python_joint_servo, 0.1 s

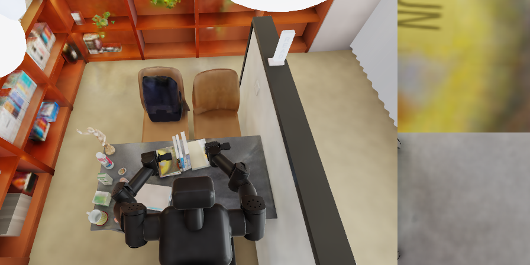R joints -47 -6 65 -41 -145 -21 -62, 519 -118 -10, 5 0 -100, -98 -19 -5, 107. L joints -32 32 -53 -71 -31 40 -67, 453 275 -7, 0 0 -100, -98 -20 0, 106. Camera -109 -29 1480, 49 0 -87, -5 -100 -2
right.servo_j([-0.813, -0.106, 1.137, -0.709, -2.538, -0.361, -1.087])
right.gripper.move(0.107)
left.servo_j([-0.553, 0.550, -0.930, -1.247, -0.541, 0.691, -1.172])
left.gripper.move(0.106)

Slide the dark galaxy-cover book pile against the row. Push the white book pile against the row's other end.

right.servo_j([-0.813, -0.105, 1.137, -0.708, -2.538, -0.361, -1.087])
left.servo_j([-0.552, 0.555, -0.928, -1.250, -0.538, 0.684, -1.172])
left.gripper.move(0.107)
